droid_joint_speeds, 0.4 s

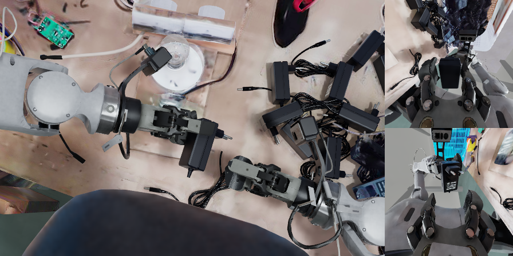R joints -64 -29 34 -108 48 -19 42, 276 -39 218, 6 100 0, 0 0 -100, 72. L joints -20 -40 54 -119 -65 -24 -3, 321 30 221, 19 -91 -37, 2 -38 93, 53. Camera 191 1 1007, 16 5 -99, 32 -95 0

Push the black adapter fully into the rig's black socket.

[0.00, 0.00, 0.00, 0.00, 0.00, 0.00, 0.00, 0.40, 0.55, -0.09, -0.22, 0.38, 0.09, -0.66, -0.08, 0.90]
